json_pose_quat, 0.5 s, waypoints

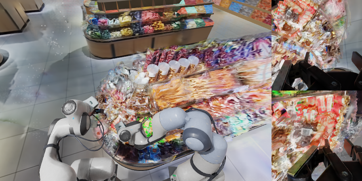R 298 186 180, 40 17 -90, -90 24 -35, 38. L 344 367 443, 45 -1 -89, -3 100 -3, 88. Camera -94 57 1214, 65 2 -76, 4 -100 0
{"right": {"position": [0.298, 0.186, 0.180], "rotation": [0.211, -0.614, 0.758, -0.061], "gripper": 0.038}, "left": {"position": [0.344, 0.367, 0.443], "rotation": [0.232, -0.015, 0.973, -0.009], "gripper": 0.088}}

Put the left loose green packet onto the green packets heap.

{"right": {"position": [0.301, 0.137, 0.236], "rotation": [0.216, -0.559, 0.798, -0.058], "gripper": 0.088}}
